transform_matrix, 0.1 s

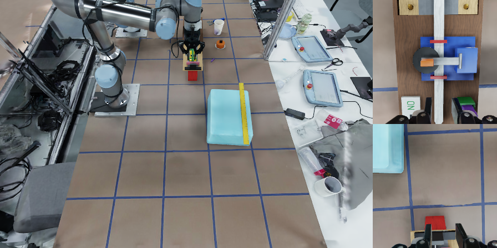R 463 -277 258, -1 -4 -100, -100 2 0, 33. L 485 202 169, -1 3 -100, -100 3 1, 28. Camera 434 -1117 997, 0 49 -87, 100 -1 -1
right matrix: -0.018 -1.000 -0.006 0.463 -0.999 0.018 -0.043 -0.277 0.043 0.005 -0.999 0.258; gripper: 0.033
left matrix: -0.034 -0.999 -0.006 0.485 -0.999 0.034 0.028 0.202 -0.028 0.007 -1.000 0.169; gripper: 0.028

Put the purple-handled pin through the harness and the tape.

right matrix: -0.019 -1.000 -0.006 0.463 -0.999 0.019 -0.041 -0.277 0.041 0.005 -0.999 0.258; gripper: 0.032
left matrix: -0.038 -0.999 -0.008 0.486 -0.999 0.038 0.024 0.201 -0.024 0.008 -1.000 0.170; gripper: 0.029
